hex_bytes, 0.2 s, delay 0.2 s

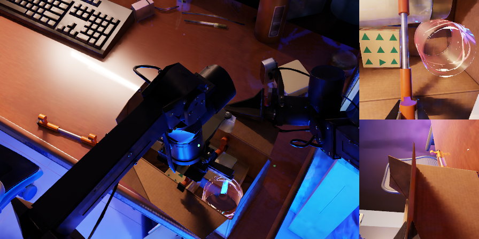R 88 742 471, -99 8 11, 10 99 14, 3. L 6 713 319, 8 100 -4, 82 -9 -56, 13. Camera 874, -1 86 52, 100 2 0

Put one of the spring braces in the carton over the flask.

7FA7FB7FF800800800FFF8BD8028497EF853801FFF
